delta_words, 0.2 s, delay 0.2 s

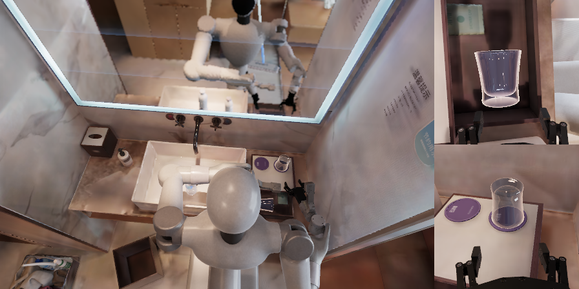R 416 1209 517, -18 31 93, 98 0 19, 71. L 229 1265 439, 37 92 -12, -8 -10 -99, 71. Camera 1387, 1 85 53, 100 -1 0

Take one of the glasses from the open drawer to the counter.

L right 11 down 22 away 10 tipnear 1 tipright 1
